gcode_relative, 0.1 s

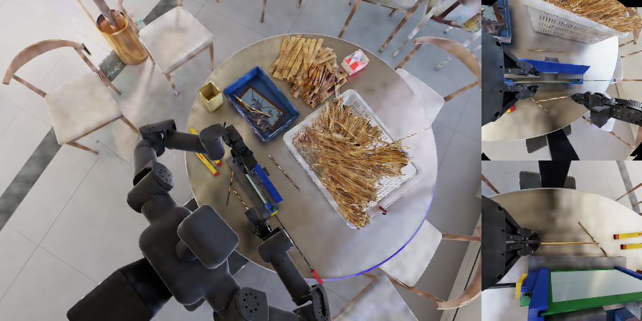R 231 -84 47, 1 30 -95, 100 -4 0, 5. L 342 125 197, -5 -47 -88, -100 10 0, 23. Camera 182 -24 1450, 13 16 -98, 78 -62 0

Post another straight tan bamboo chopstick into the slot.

T1 G91 G1 X0.0 Y0.0 Z0.0 A0.0 B0.0 C0.0 S0.0
T2 G91 G1 X8.5 Y6.6 Z15.3 A-0.2 B-1.1 C-1.0 S23.7
